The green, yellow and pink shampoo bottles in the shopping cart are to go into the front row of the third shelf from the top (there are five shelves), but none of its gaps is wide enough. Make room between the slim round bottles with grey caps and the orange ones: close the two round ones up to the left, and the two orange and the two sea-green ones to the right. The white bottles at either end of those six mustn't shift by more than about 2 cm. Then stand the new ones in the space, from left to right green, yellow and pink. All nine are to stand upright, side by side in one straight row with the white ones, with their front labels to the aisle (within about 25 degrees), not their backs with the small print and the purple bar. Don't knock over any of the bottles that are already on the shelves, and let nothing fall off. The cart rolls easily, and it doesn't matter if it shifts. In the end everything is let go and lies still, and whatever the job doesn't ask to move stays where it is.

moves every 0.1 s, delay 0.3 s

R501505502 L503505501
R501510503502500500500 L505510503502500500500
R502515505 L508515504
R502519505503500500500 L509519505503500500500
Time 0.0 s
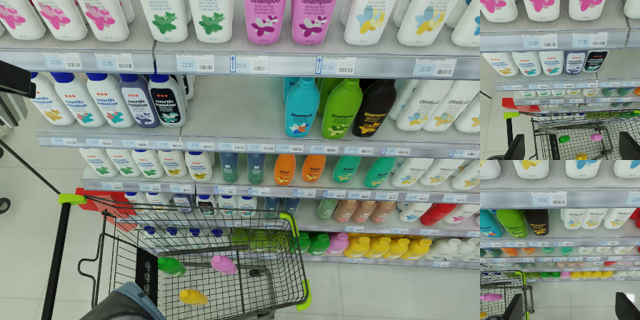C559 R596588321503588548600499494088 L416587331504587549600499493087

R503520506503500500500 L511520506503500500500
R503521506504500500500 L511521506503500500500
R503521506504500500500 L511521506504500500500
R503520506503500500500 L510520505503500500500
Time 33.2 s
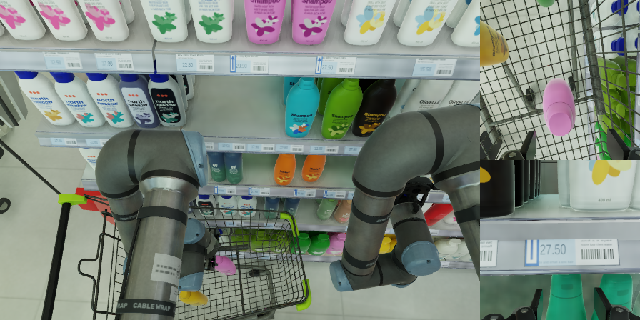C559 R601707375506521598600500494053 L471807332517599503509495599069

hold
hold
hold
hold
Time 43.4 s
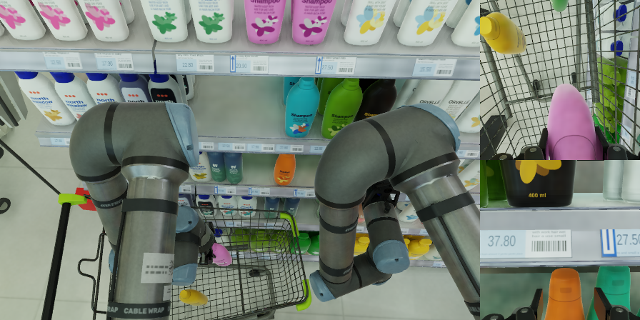C559 R586709377505520598600500495052 L470783331517599503506496600044

hold
hold
hold
hold
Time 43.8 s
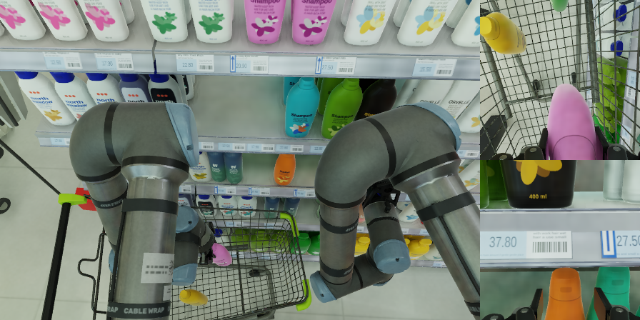C559 R586709377505521598600500495052 L470783331517599503506496600044

hold
R494502502
R475505506499500501500
R448509511
R418512514
R391514511
R373513504
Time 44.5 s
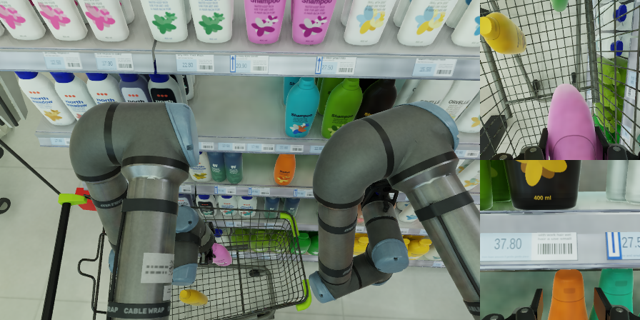C559 R582709378505521598600500495052 L470783331517599503506496600044

R398510499
R398507491
R408504485501500499500
R423502485
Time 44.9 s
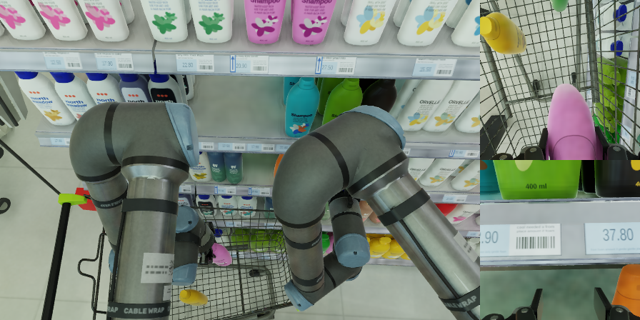C559 R557712381505522597600501495052 L470783331517599503506496600044

R445500488
R466500492
R482500496
R491500498
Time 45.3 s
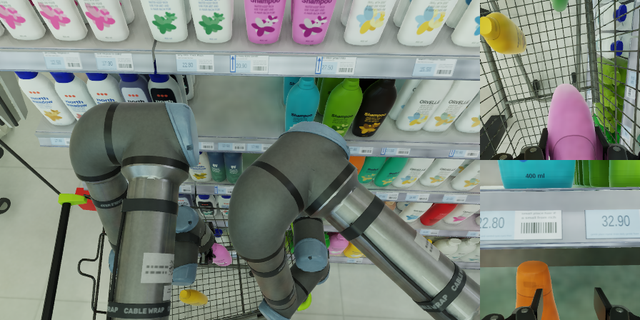C559 R536713377505522598600500495052 L470783331517599503506496600044

R496500499
hold
hold
hold
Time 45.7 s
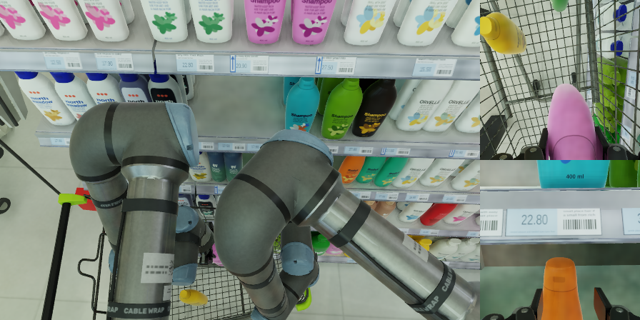C559 R532713376505521598600500495052 L470783331517599503506496600044

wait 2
R500501506503500500500 L501496503499497500490
R499502512506500500500 L501492506497494500490
R499502517508500499500 L501488509496491500490
R499503520509500499500 L500485512495489500490
R499503522510500499500 L499483514495489501490
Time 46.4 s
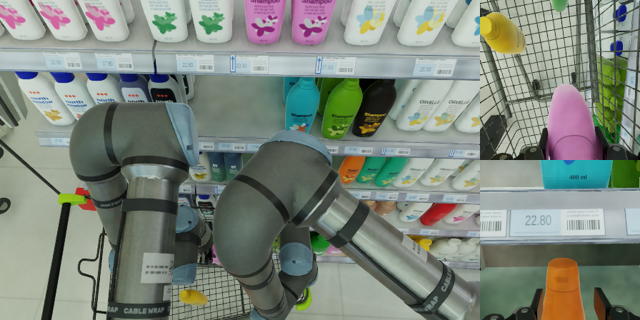C559 R532713377505520598600500495052 L470783331516599502504497600044

R499503523511500499500 L499482515495488501490
R500502523508500499500 L498482515495488501490
R501502523506500499500 L499481514495488501490
R502502523503500499500 L498481514495488501490
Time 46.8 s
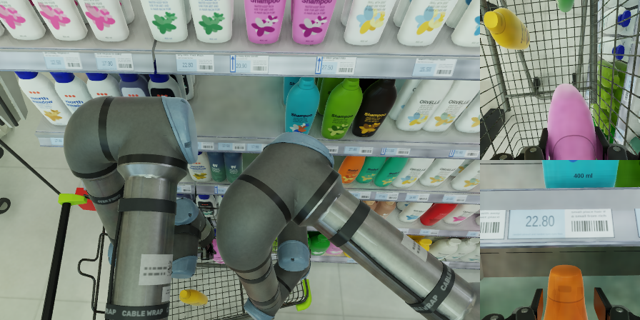C559 R531713382505512599600500495052 L470779334516599500496501600044

R502501524 L498480513495488501490
R502502519500500500460 L498480513495488501490
R502502514500500500460 L498480513495488501490
R501501509500500500460 L498480512495488501490
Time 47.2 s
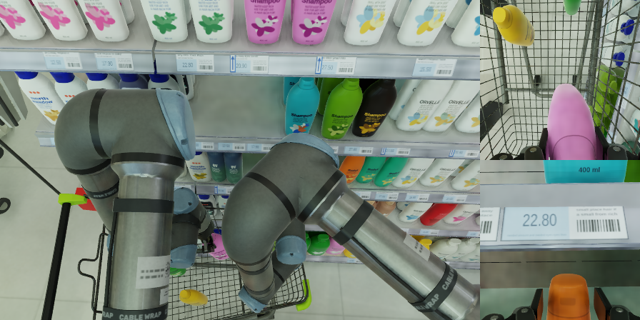C559 R531713388505507600600500495052 L470775337515599497486505599044

R501501505 L497479512495488501490
R501501503500500500460 L497479511495489501490
R501501501500500500464 L497479511495489501490
R501495500500500500464 L497478511495489502490
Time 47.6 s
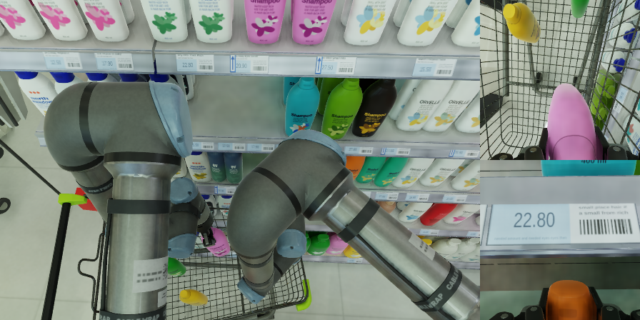C559 R531714391505507600600500495036 L470770340515599494476509597044

R502490500500500500464 L498478510495489502490
R508489500 L498478510496489502490
R513489500 L498478509496489502490
R518492499 L498477508496489502490
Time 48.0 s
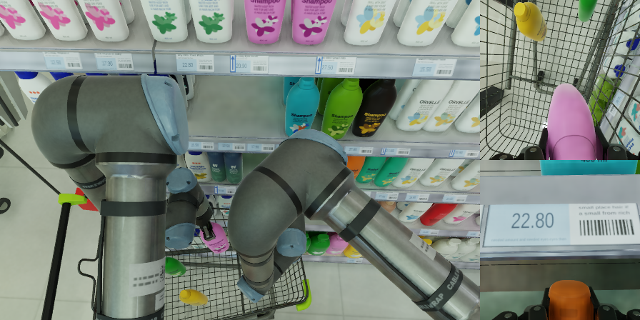C559 R532713391505507600600500495036 L469764343514599491466513593044

R521495499 L498477508496489502490
R522497499 L498477507496489502490
R523498499 L498477507496489502490
R523498499 L498477507496490501490
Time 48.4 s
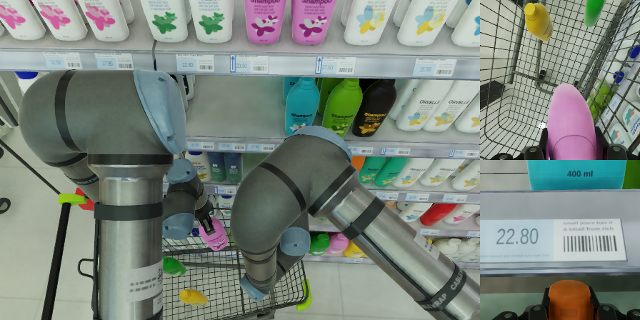C559 R535712391505507600600500495036 L469760344514598489458515589044

R524498499 L498477506496490501490
R524499499 L498477506496491501490
R524499498 L498476505497492501490
R524499498 L498476505497493501490
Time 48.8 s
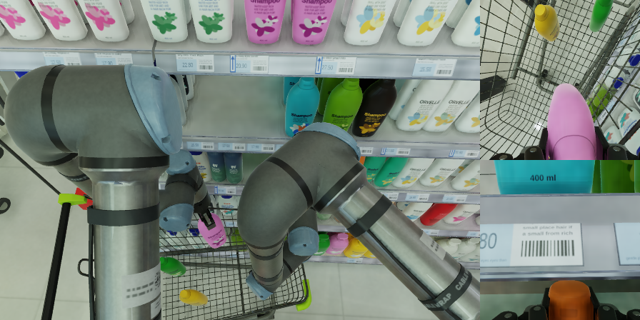C559 R540711391505507600600500495036 L468754346513598487450518585044

R524500498 L498476504498494501490
R525500498 L498476503498495501490
R525501498 L499476503498495501490
R525500498 L499476502498496501490
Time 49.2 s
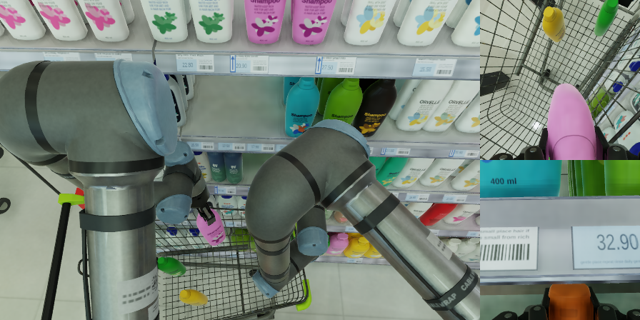C559 R546711391505507600600500495036 L468748347513598485445520581044

R525500498 L499477501498496501490
R524500498 L499477500498497501490
R524500498 L499477500499497501490
R524501498 L499482499
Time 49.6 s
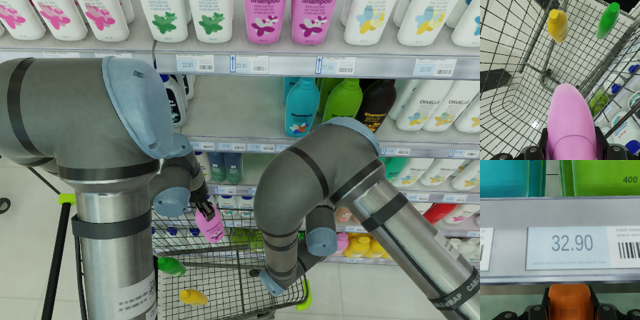C559 R552711391505507600600500495036 L467743348513598484441520578044

R525501498 L500488499
R525501498 L500493499
R525501498 L500496500
R524500498
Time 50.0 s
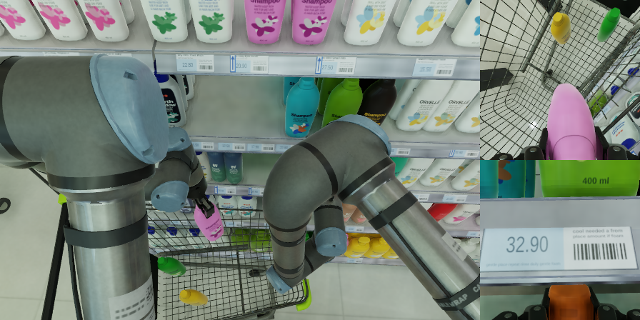C559 R557711391505507600600500495036 L467738348513598484439520577044

R524500498
R524500498
R524500498
R522504498
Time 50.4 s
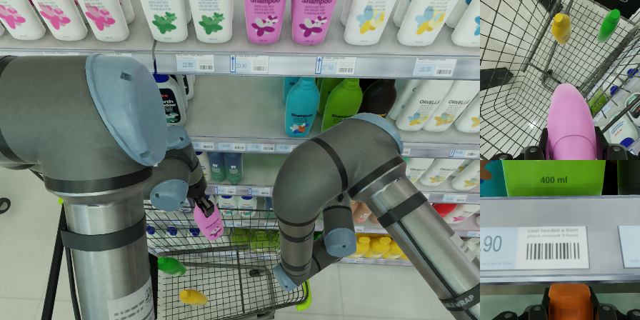C559 R563711390505507600600500494036 L467737348513598484439520577044

R519507498
R514509499
R509509499
R505507499500500500517
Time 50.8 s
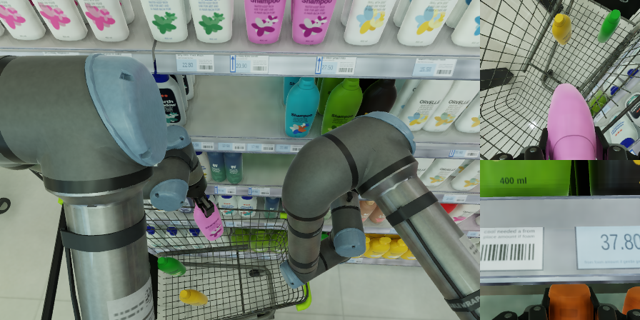C559 R569711390505507600600500494036 L467737347513598484439521577044

R502505499500500500517
R501503499500500500517
R500502499500500500517
R500501494500500500515
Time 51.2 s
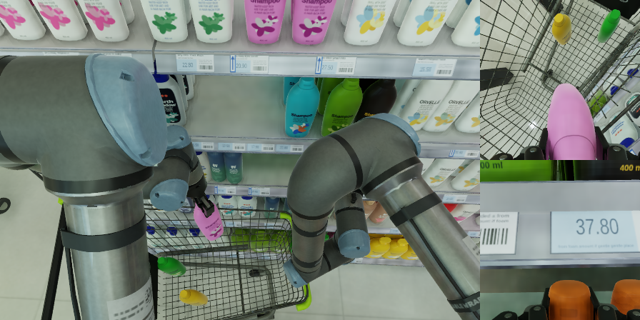C559 R571713390505507600600500494036 L467737348513598484439520577044

R500501489
R499501484
R499501481
R499501484
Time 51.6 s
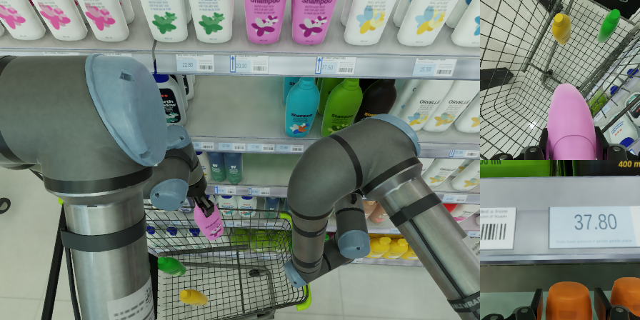C559 R571713389505507600600500494053 L467737348513598484439520577044

R499500484499500500500
R499499485498500500500
R499499486
R499497487496500500500
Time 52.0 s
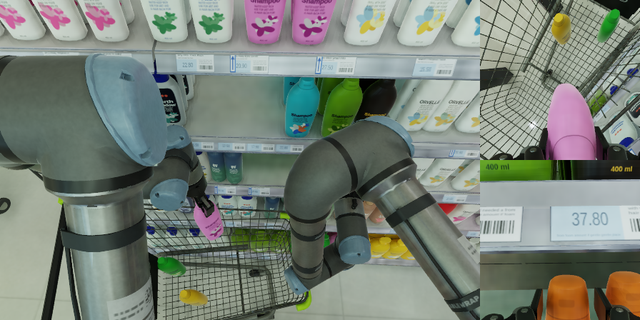C559 R571714386505507600600500495053 L467737348513598484439520577044

R499495488496500500500
R499494489495500500500
R499494491495500500500
R499494492496500500500
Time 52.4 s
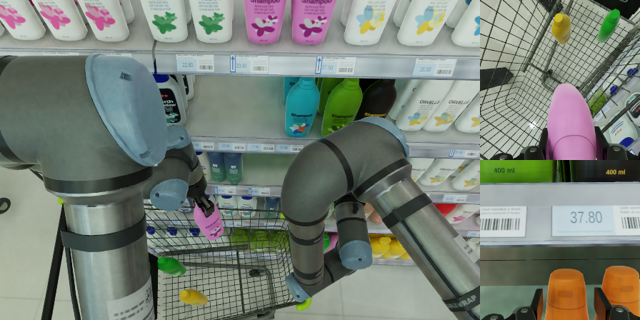C559 R570713382505509599600500495053 L467737348513598484439520577044

R499494492496500500500
R499494493497500500500
R499495494497500500500
R500495494497500500500
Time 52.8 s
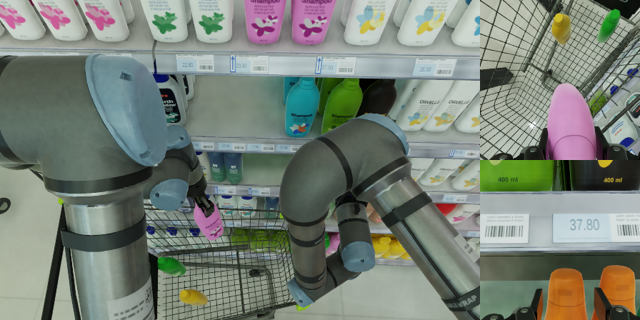C559 R570712380505513599600500495053 L467737348513598484439520577044

R500495495
R500496496
R499496496498500501535
R499497496498500501535
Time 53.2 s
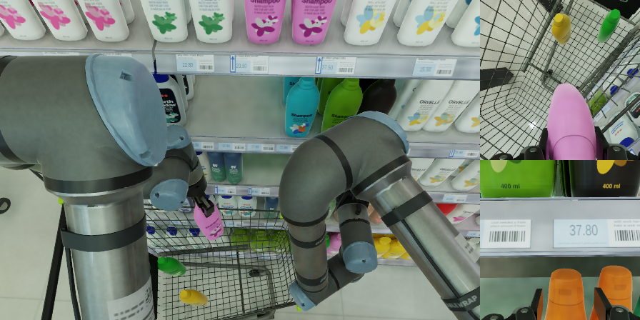C559 R570711379505515599600500495053 L467737348513598484439520577044

R499497496498500501535
R499497497498500500535
R499497497498500500523
R499497497498500500508
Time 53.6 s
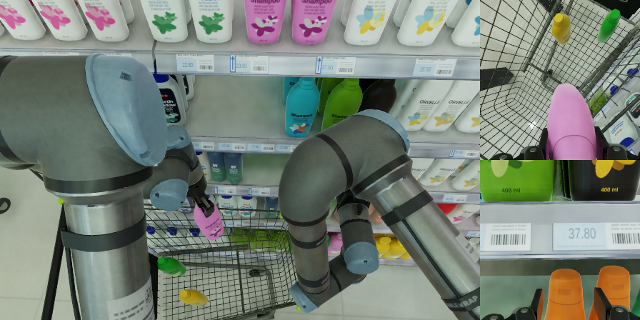C559 R570711378505517598600500495064 L467737348513598484439520577044

R500496497
R500496496
R500496496498500500500
R499497496
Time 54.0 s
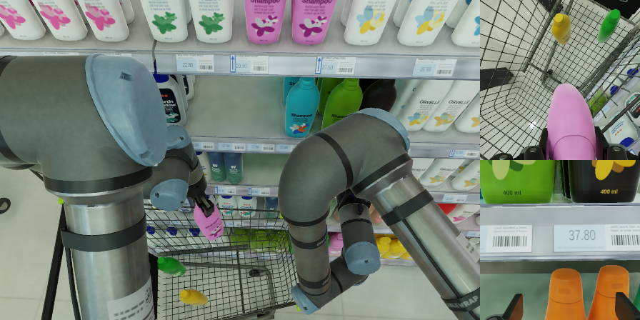C559 R570710377505519598600500495087 L467737348513598484439520577044

R499497497
R499498498
R499498499
hold
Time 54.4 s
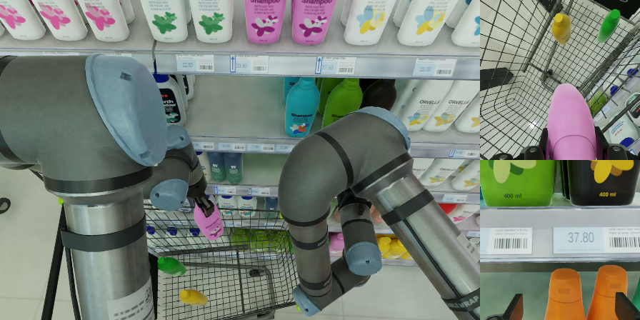C559 R570709376505520598600500495087 L467737348513598484439520577044

hold
hold
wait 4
R488507500498498500500
R455526499496491500500
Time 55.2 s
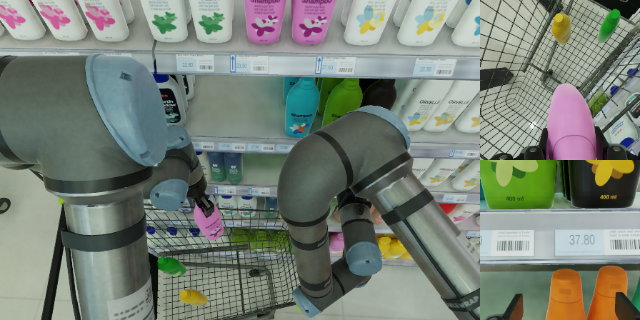C559 R570709376505520598600500495087 L467737348513598484439520577044

R407553493491481499500
R356585479487471498500
R373575479488474498500
R404558481491480499500
R386573463489476497500
R414556469492482498500
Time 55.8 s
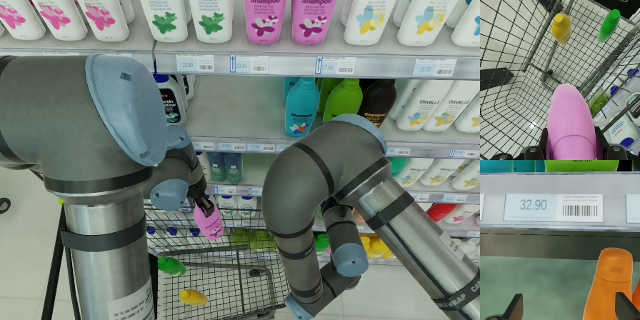C559 R543724373487529595599499513087 L467737348513598484439520577044

R379582444488473496500
R405566453490479497500
R384585429487472495500
R413566442490479496500
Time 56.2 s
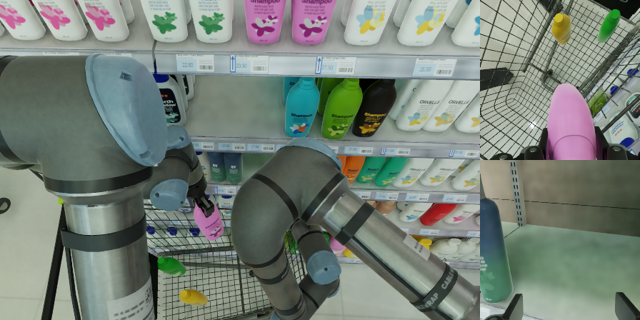C559 R522737367474535590596499528087 L467737348513598484439520577044

R405578424489475494500
R431559441492481495500
R432562433492480495500
R446552442493484495500
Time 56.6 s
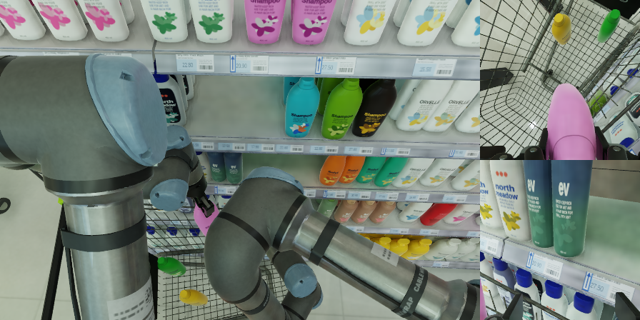C559 R494756350456545578587500549087 L467737348513598484439520577044

R461539456495488497500
R476526471496492498500
R487515484498496499500
R494508492
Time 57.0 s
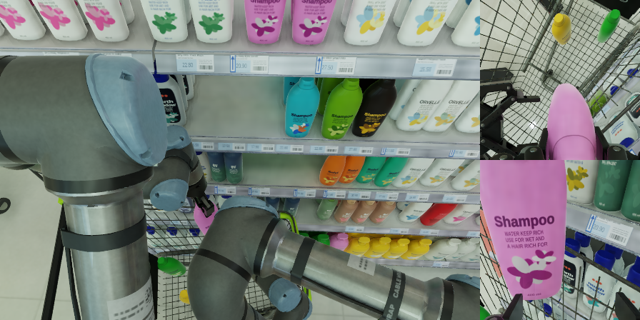C559 R480769337448551568579500561087 L467737348513598484439520577044

R498505496
R500503498
R501502499
hold
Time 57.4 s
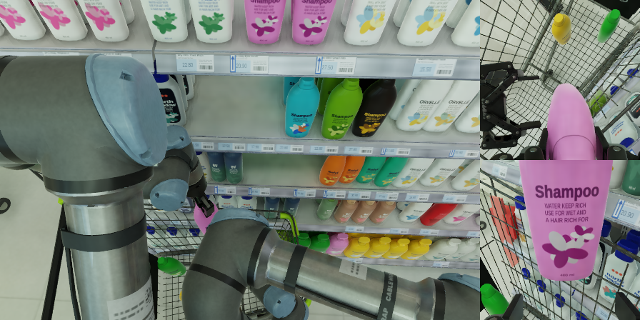C559 R478771334446552566578500563087 L467737348513598484439520577044

hold
hold
hold
hold
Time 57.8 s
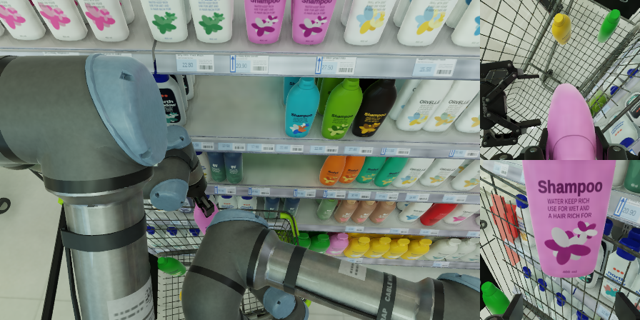C559 R478772334447553566578500563087 L467737348513598484439520577044

R497500505
R494500509499500499500
R490500513
R487499516
R485498517499500498500
R485497518
R485494517
R486491516
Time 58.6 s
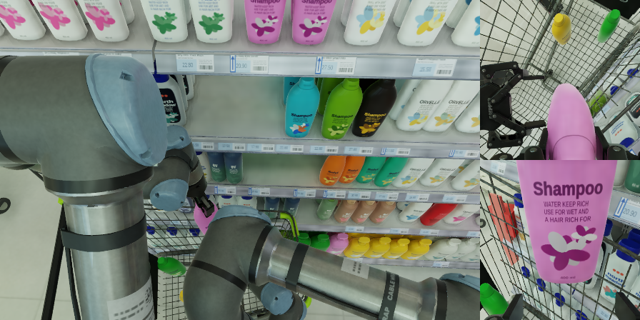C559 R476772337447554566578500563087 L467737348513598484439520577044

R486488515
R487486515
R487485515
R487485515
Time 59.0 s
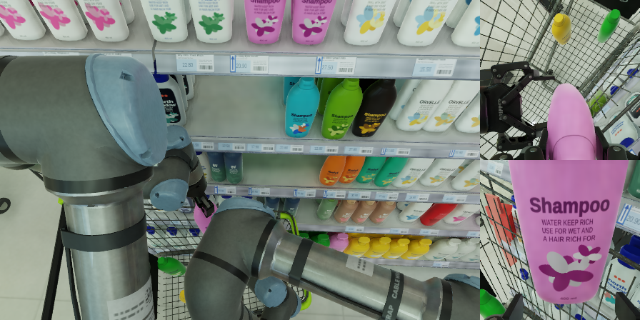C559 R473771341448555566578499563087 L467737348513598484439520577044

R489488512500499500460
R491491509500499500460
R494494506500499500460
R496496503
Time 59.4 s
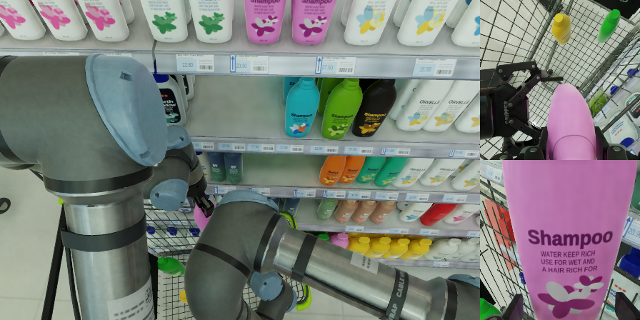C559 R471768344448555566578499563087 L467737348513598484439520577044

R497497502500500500460
R498497502500500500460
R498497501500500500460 L500500499499500500524
R498497501500500501460 L500500499499500500524
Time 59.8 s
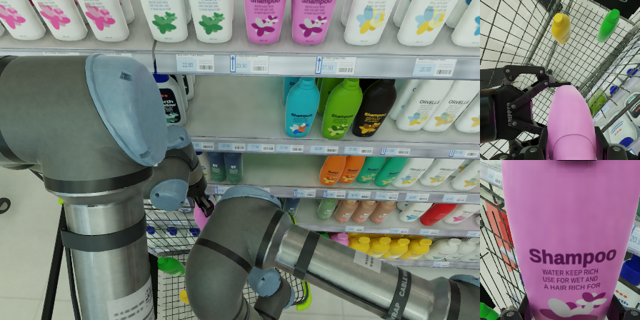C559 R470767345448555565578499563069 L467737348513598484439520577044

R498497501 L500494500499500500524
R498497501 L499489501500500500524
R498497501 L498483502500500500521
R498498500 L498480504500500500507
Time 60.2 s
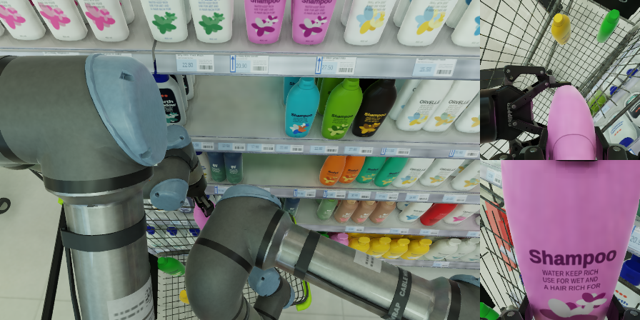C559 R469767345448555565578499563069 L467737348513598484439521577046

L498484502
L498484502
L497484503
L497485503
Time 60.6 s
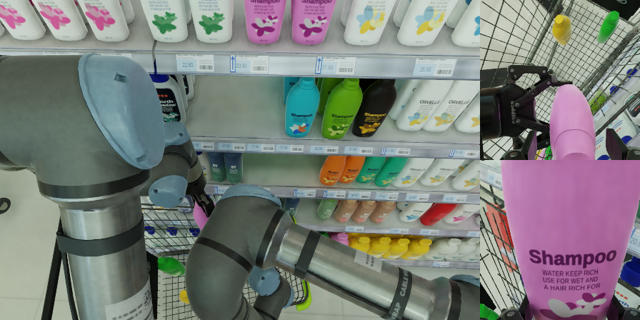C559 R469766346448555565578499563069 L467733348513598483439521577067

L497485504
L498486504
L498487504
L498488503
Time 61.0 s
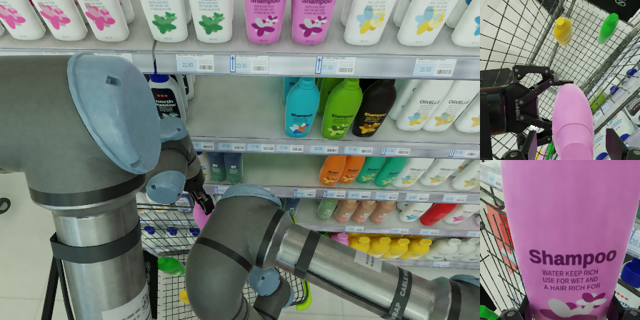C559 R469766346447555565578500563069 L466729348513598483439521576068

L498489503
L498489503
L498490503
L498491503
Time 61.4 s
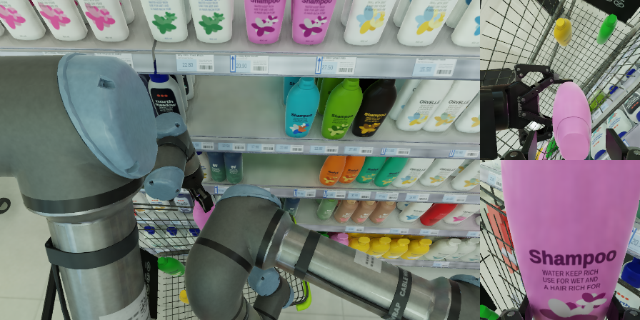C559 R469766346447555565578500563069 L466726349513598483439521576068

L498492503
L499493502
L499494502
L499494502
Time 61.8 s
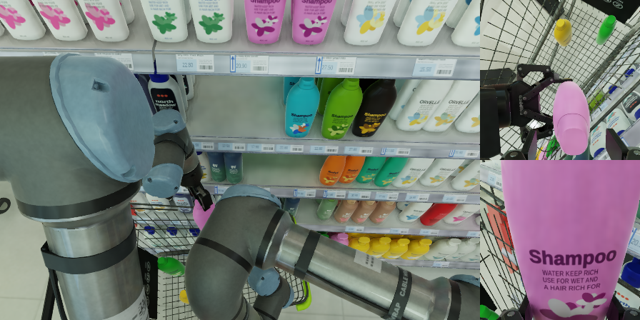C559 R469766346447555565578500563069 L466724349513598483439521576068

L499494502
L499495502
L499495502
L499495502
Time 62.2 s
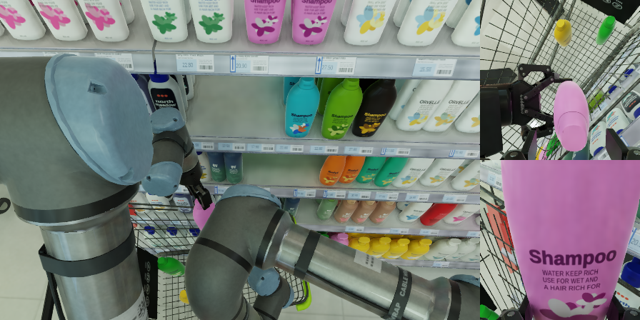C559 R469766346447555565578499563069 L466723349513598483439521576068

L499495502
L499495502
L499495502
L499495502
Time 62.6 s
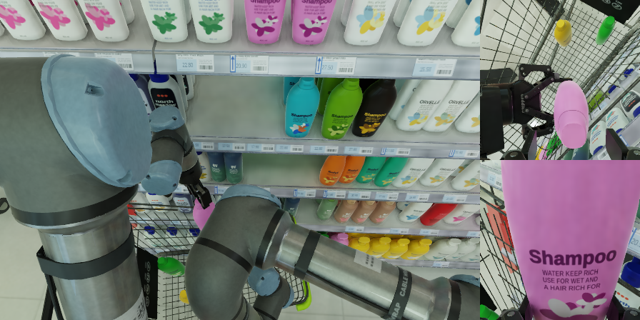C559 R469766346447555565578499563069 L465722349513598483439521576068

L499495502
L499495502
L499496502
L499497502
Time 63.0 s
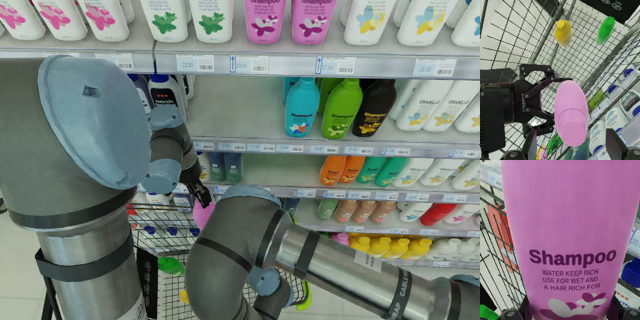C559 R469766346447555565578499563069 L465721350513598483439521576068

L499498502
L499499502
hold
hold
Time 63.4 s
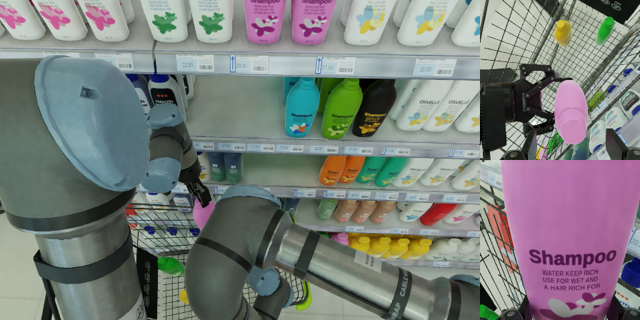C559 R469766346447555565578499563069 L465720350513598483439521577068

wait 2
R522496514501506500490
R578485546505522502490
R654469576510542504490
R644471569510539504490
R616477551508531503490
R652469547510539504490
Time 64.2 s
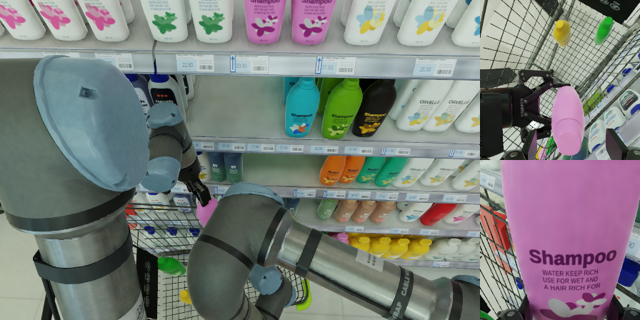C559 R479764352454553571583499555069 L465720350513598483439521577068

R618476532508530503490
R656467530511540504490
R621474519508531503490
R615475512508529503490
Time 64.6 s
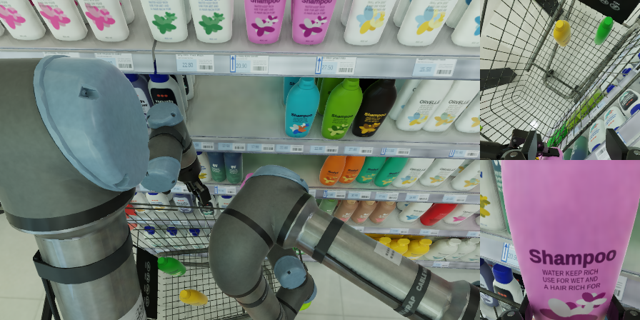C559 R513757366477545586597498526069 L465720350513598483439521577068

R579483506506520502490
R551489502504512501490
R529494501502507501490
R514497500501503500490
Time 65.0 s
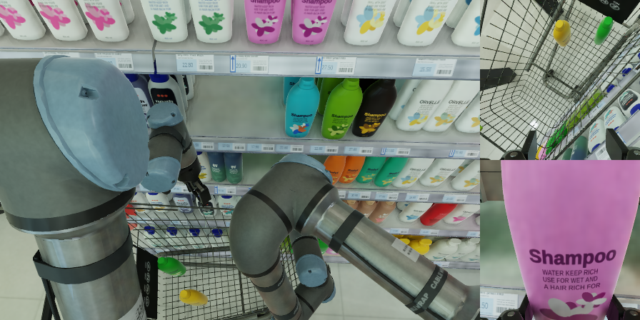C559 R543751371500539592600500500069 L465720350513598483439521577068

R507498500
R503499500
hold
hold
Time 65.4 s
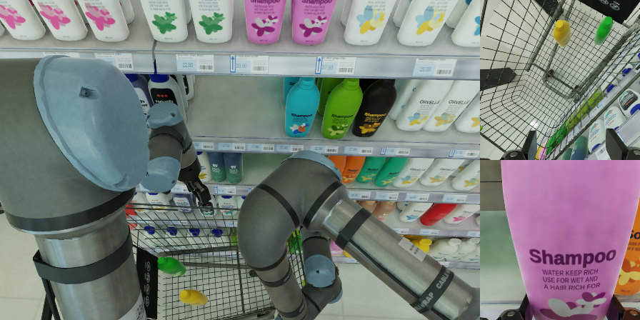C559 R549749371505537593600500495069 L465720350513598483439521577068

hold
hold
hold
L498505500500499500500
